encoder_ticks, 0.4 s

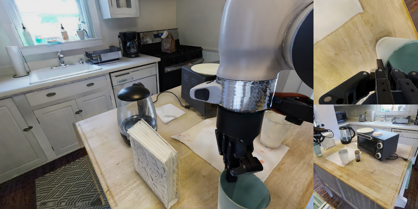R joints 32 0 -3 -144 10 140 -33, 377 235 119, -11 7 -99, -81 57 13, 6. Camera 297 484 422, 70 -53 -48, -62 -78 -6
2415,2044,2019,407,2162,3637,1677,6

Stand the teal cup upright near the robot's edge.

2414,2057,2020,413,2166,3645,1670,0
